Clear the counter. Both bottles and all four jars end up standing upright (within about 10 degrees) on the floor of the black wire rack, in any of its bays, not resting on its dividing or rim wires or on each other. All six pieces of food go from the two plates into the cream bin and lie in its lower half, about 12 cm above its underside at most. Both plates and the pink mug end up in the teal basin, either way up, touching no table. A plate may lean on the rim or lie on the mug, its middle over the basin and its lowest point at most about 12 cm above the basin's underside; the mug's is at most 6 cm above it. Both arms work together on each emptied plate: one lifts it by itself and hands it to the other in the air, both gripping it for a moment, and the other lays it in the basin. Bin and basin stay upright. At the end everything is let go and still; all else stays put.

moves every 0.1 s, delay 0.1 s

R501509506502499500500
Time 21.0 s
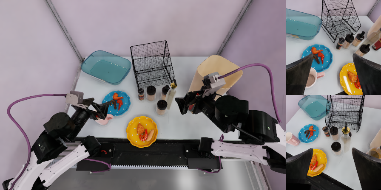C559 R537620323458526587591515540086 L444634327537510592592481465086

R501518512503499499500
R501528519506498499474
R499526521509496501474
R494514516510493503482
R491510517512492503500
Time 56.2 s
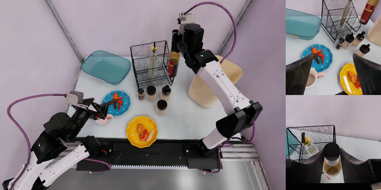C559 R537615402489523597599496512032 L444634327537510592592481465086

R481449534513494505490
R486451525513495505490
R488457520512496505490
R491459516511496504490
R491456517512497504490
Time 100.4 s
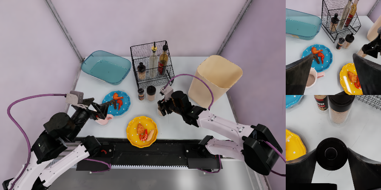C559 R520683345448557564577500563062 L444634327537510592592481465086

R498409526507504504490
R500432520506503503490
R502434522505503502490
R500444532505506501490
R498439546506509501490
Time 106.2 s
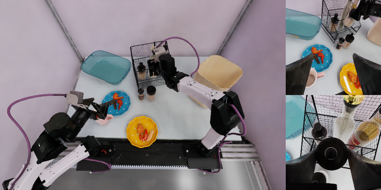C559 R510654396466533588593496537062 L444634327537510592592481465086

R501526501497500498490
R501529501496500498490
R501531502496500498490
R501533503495500498490
R500535503495500497490
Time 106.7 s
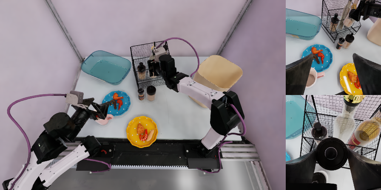C559 R510655396466533588593496537062 L444634327537510592592481465086

R500537504494500497490
R501535503495500497490
R501535503495500498490
R501534503495500498490
R501535503494500498490
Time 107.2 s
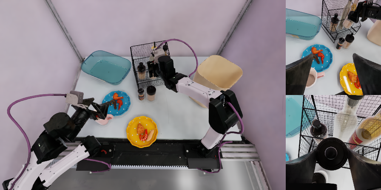C559 R509658396466534588593496537062 L444634327537510592592481465086

R501536504494500498490
R501536504494500498490
R501533503494499498490
R501533503494499498490
R501532503494499499490
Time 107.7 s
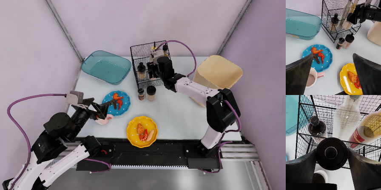C559 R509662397467537587593496537062 L444634327537510592592481465086

R500533503494499499490
R500534503493499499490
R499534502493499499490
R499531502494499499490
R499530502494499499490
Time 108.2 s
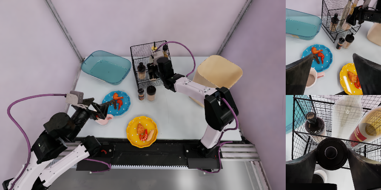C559 R510666398468540586593496536062 L444634327537510592592481465086

R498529501494498499490
R498530502493498499490
R498531502493498499490
R498531502492498499490
R498528501493498499490
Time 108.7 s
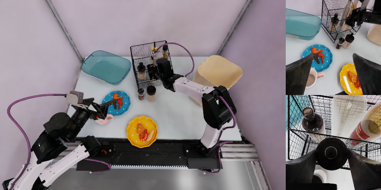C559 R510670398469542585593497536062 L444634327537510592592481465086

R497526501493498499490
R496525501493498499490
R496526501492498499490
R496527501492498499490
R497527501492499499490
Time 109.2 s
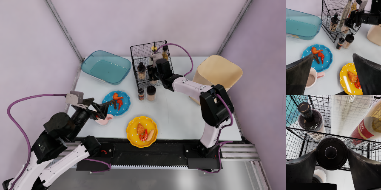C559 R510674399469545583593497537062 L444634327537510592592481465086

R498524500493499499490
R499521500494499499490
R499519499494499499490
R499518499495499499490
R499518499495499499490
R500519499495499499490
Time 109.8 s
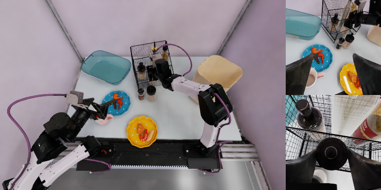C559 R510676399469547583593498536062 L444634327537510592592481465086

R500517499495499499490
R500513499496499499490
R500507498497499500490
R499506497
R500506497
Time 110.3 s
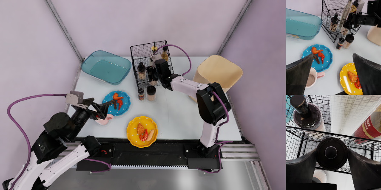C559 R510679400469549581593499537062 L444634327537510592592481465086

R500506497
R500506497
R500506497
R501506497
R501505497
R501506497
R501506497
R501505497
R501505498
R501505498
R501505498
R501505498
R501505498
R501505498
R501505498499500499514
R501505498499500499509
R501505498499500499509
R501503498
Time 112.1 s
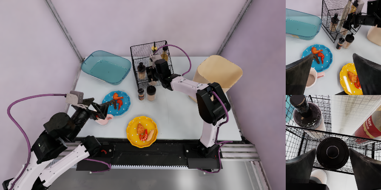C559 R509679400468550581593499537072 L444634327537510592592481465086

hold
hold
R504488495
R505476490
R507462484
R508447481
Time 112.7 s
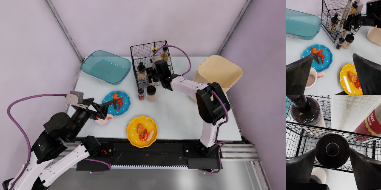C559 R510681398469553579593499537071 L444634327537510592592481465086

R507442481503495502500
R504447481503490502500
R501463472501484501500
R499477463500479500500
R500484464501480499500
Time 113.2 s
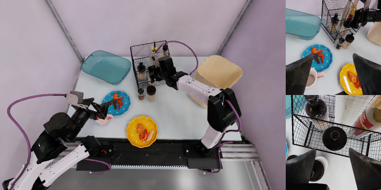C559 R512669390463554575590500544071 L444634327537510592592481465086

R501490458501480499514
R499492460502481500514
R500494461502483500510
R499491467503484501500
R498488479504489501500
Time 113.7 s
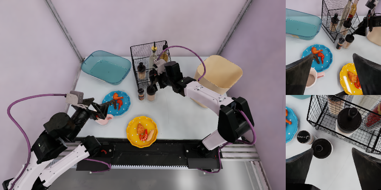C559 R513670376449557565579501561085 L444634327537510592592481465086

R497491484504489501500
R497495487504489501500
R498499487504488501500
R498496489505489502500
R497491493507490503500
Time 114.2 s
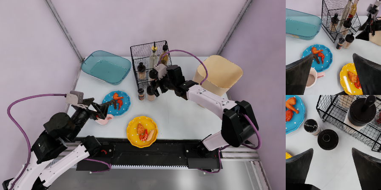C559 R513674369442558557571503570085 L444634327537510592592481465086

R496487496508491504500
R495486497509491505500
R496487498508491505500
R496486499508493504500
R496484501508494504500
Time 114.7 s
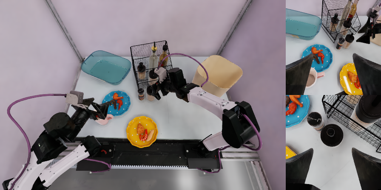C559 R513677367437558552566503575085 L444634327537510592592481465086

R496482502508496503500
R497483502507496503500
R498483502507497503500
R498483502507497503500
R498485502506498503500
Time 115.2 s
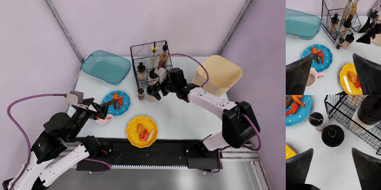C559 R512676366435556552563502577085 L444634327537510592592481465086

R498489502504499502500
R499496501
hold
R500503500
R501503500
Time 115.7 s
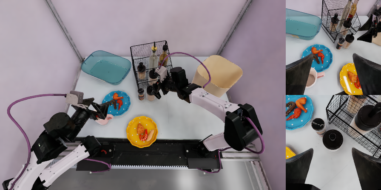C559 R512672367433551553562500578085 L444634327537510592592481465086

R500503500
R500503500
R500502500
R500502500
R500502500
R500502500
R500502500
R500502500
R500502500
R500502500
R501502500
R501502500
R500502500
R500502500
R495512504
R490522509
R487529512
R486528513
R486519511
R486510511504500502500
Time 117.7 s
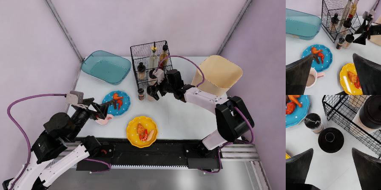C559 R510683370434555551562502578085 L444634327537510592592481465086

R488505510504500502500
R489505508504501502500
R491503506503501502500
R491502506503501502500
R493503505503501502500
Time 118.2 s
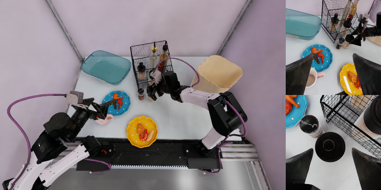C559 R507687372434554552562501578085 L444634327537510592592481465086

R493505505
R492505504
R492504503
R494502502
R495499502
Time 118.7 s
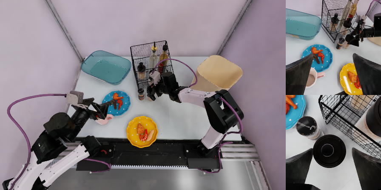C559 R505690374433553552562501578085 L444634327537510592592481465086

R496498501
R497498501
R497499500
R497499500
R497499500
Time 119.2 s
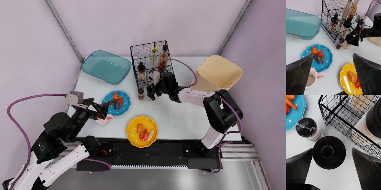C559 R505689374433552553562500578085 L444634327537510592592481465086

R498499500
R499500500500500500460
R500500500500500500460
R501501500500500499460
R501501500500500499460
